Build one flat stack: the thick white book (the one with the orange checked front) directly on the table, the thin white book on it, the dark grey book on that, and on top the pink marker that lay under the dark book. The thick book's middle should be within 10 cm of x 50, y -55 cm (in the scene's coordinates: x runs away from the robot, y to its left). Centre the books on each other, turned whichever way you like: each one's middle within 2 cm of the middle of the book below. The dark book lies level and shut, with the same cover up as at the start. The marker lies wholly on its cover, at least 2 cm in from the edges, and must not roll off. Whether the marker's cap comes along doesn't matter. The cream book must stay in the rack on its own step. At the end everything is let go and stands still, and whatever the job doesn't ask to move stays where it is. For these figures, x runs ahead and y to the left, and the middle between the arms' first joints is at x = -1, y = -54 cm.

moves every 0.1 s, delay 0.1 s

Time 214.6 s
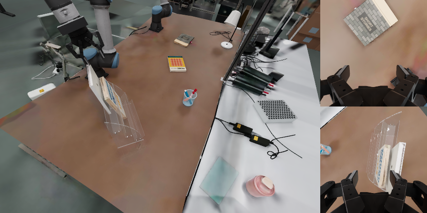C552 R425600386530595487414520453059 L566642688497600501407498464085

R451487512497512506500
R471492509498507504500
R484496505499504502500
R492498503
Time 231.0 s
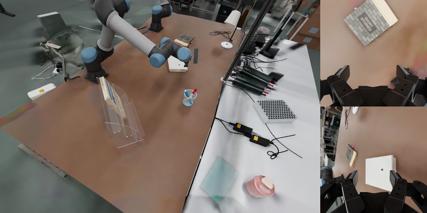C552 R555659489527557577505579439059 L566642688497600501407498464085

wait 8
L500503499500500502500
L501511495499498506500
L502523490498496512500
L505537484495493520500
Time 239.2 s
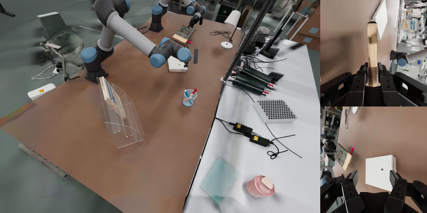C552 R555659489527557578505580440059 L582678659444539427478408468016

hold
hold
hold
hold
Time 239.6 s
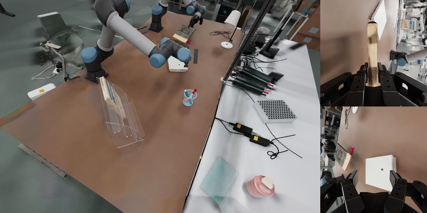C552 R555659489527557578505580440059 L582677659445539426477408468016

hold
L504502490
L513503461499503501490
L522505416498508501490
L524510363497513502490
L519509377497512502490
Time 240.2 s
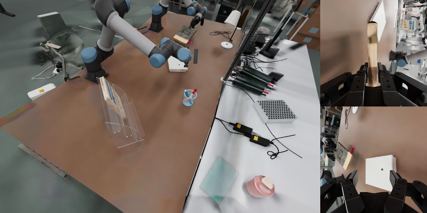C552 R555659489527557578505580440059 L586678647442538428476408470016

L506515341496515503490
L498513378497512503490
L478521347496515504490
L478518382497512504490
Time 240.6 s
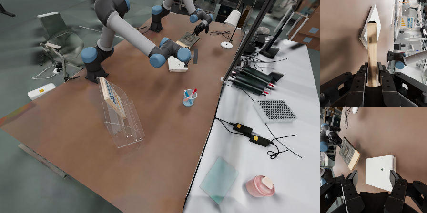C552 R555659489527557578505580440059 L588680614434535434475406476016

L455525357496516505490
L461521391497512504490
L441526377497515505490
L452521409498511504490
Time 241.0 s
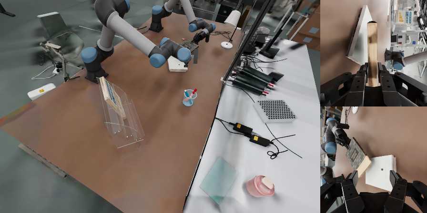C552 R555659489527557578505580440059 L580685583425531441475405482016

L442524408498512505490
L447522425498510504490
L459517445499508503490
L472513465499505502490
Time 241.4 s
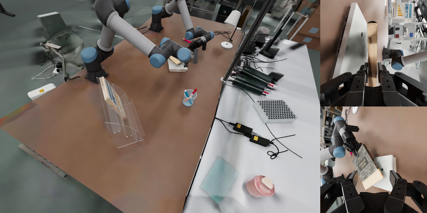C552 R555659489527557578505580440059 L567689562419527448477404486016

L484509481500503502490
L492506491
L496505495
L498504498
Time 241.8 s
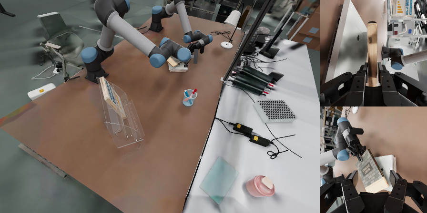C552 R555659489527557578505580440059 L564691558418526449478403487016

L499503499
L499502500
hold
hold
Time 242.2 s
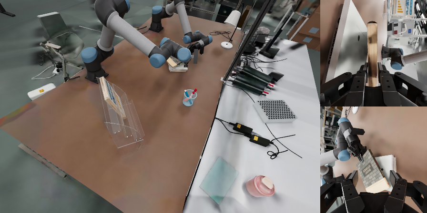C552 R555659489527557578505580440059 L563692557417525450478403486016

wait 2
L501502501
L501505501
L501507501
L501510501
L500508500501500497514
L500506500502500494512
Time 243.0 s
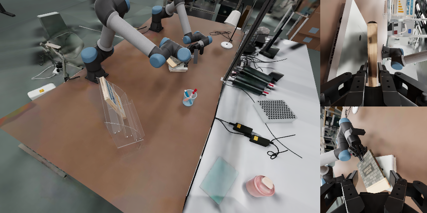C552 R555659489527557578505580440059 L563693557417526450479403486016

L499505499505500490527
L498505499508500486527
L496506498511500481537
L494507497513500478531
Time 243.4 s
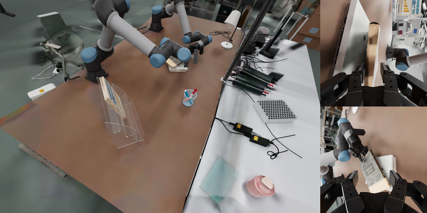C552 R555659489527557578505580440059 L563695557420535451471406481041

L496509497513500476519
L497510498514500476516
L504507502510500481500
L509503505507500487500
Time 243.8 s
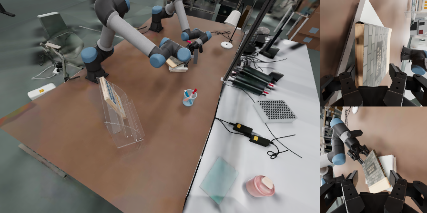C552 R555659489527557578505580440059 L562698556428554457454416471059

L514500508504500492500
L516498510502500496500
L518497511
L520496511
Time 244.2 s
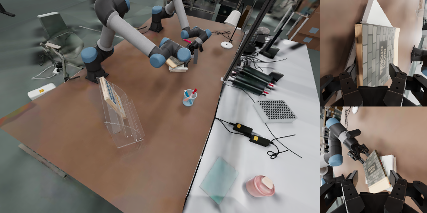C552 R555659489527557578505580440059 L564699558431560459449420468059

L523485512
L525474513
L525457513
L524443513
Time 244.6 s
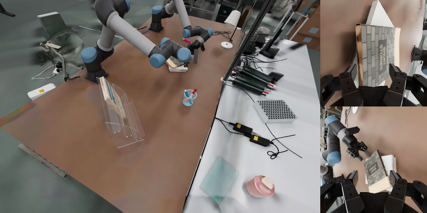C552 R555659489527557578505580440059 L569696561431560459449420468059

L523433512
L522427512
L517442509
L512458507
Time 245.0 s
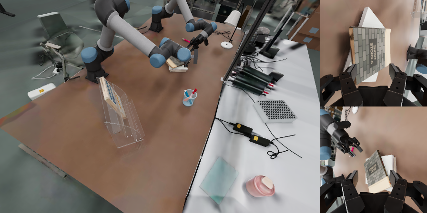C552 R555659489527557578505580440059 L574682564431560459449420468059

L508474505
L505485503
L504491502
L504493502
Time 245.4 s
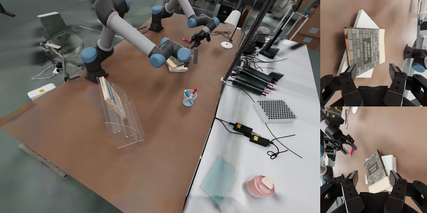C552 R555659489527557578505580440059 L575676565431560459449420468059

L503495501
L502497501
hold
hold
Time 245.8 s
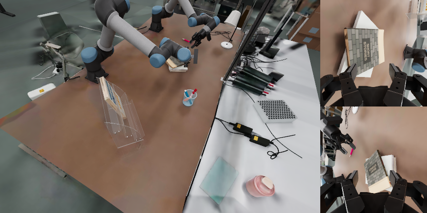C552 R555659489527557578505580440059 L576675565432560459449420468059

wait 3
L500503504501499499500
L502506516504498496500
L504510535508496492500
L508514558513494487500
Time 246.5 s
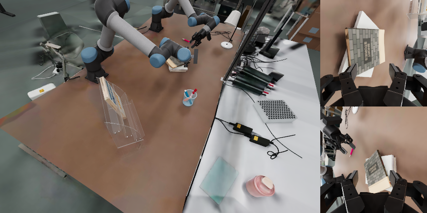C552 R555659489527557578505580440059 L576676567433562459447422467059

L511519583518492482500
L515524606522490478500
L517527627526487474500
L513522604521489479500
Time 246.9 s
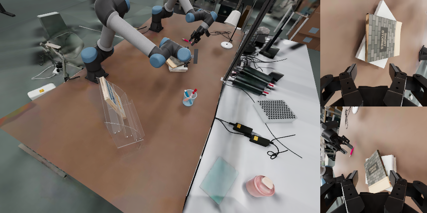C552 R555659489527557578505580440059 L579680587447577466439437452059

L514523616522488477500
L514523626523487476500
L511519602518489481500
L511520615519488479500
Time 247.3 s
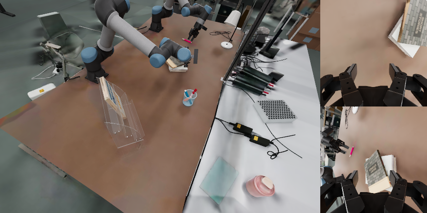C552 R555659489527557578505580440059 L582686615466591477435460436059

L509520621519487477500
L509520628520486476500
L506516602516489481500
L505514595515490482500
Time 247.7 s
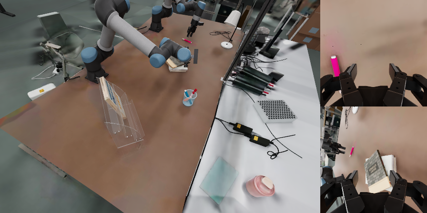C552 R555659489527557578505580440059 L584690643485598489436482425059

L503512581512491485500
L502509565510493488500
L501507546507495492500
L500504528504497495500
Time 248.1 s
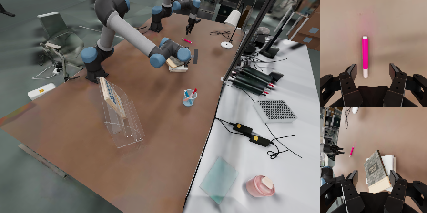C552 R555659489527557578505580440059 L585692660498600498440497420059

L500503515502498497500
L500502508
L499502504
L499502503
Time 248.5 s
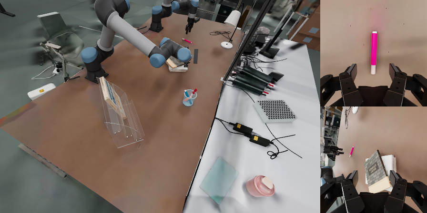C552 R555659489527557578505580440059 L585693664500600500441500419059

L499501502
hold
hold
hold
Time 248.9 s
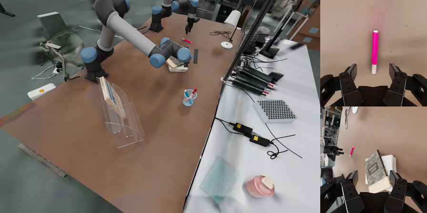C552 R555659489527557578505580440059 L585693664500600500442500419059

hold
L503512495500501501500
L508540489500503501500
L512567484500504501500
L512575484500504500500
L509562488500503500500
L505542493
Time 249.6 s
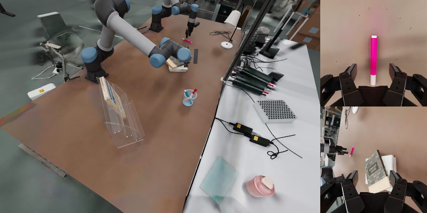C552 R555659489527557578505580440059 L588707661500600500440500420059

L502524497
L501513498
L500507499
L500504500
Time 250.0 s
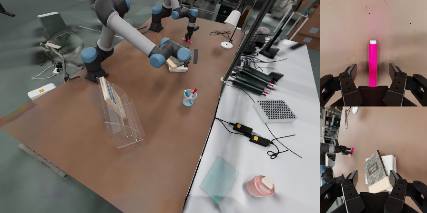C552 R555659489527557578505580440059 L588712660500600500439500421059

L500503500
hold
hold
hold
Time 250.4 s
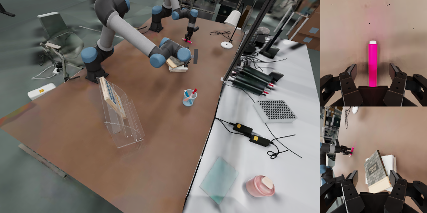C552 R555659489527557578505580440059 L588713660500600500439500421059

hold
hold
L500499500500500500460
L500499500500500500460
L500499500500500500460
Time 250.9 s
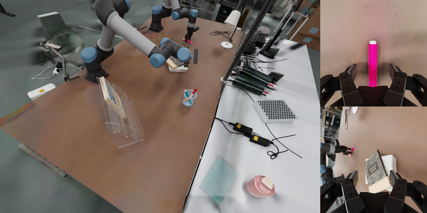C552 R555659489527557578505580440059 L588713660500600500439500421059

hold
L500499499500500500460
L500499499500500500469
L500499499500500500481
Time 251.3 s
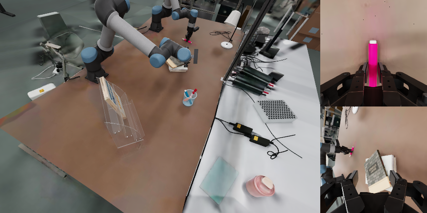C552 R555659489527557578505580440059 L588714660500600500439500421019

L500499499500500500481
L501499499500500500485
L501499499500500500485
L501499499500500500485
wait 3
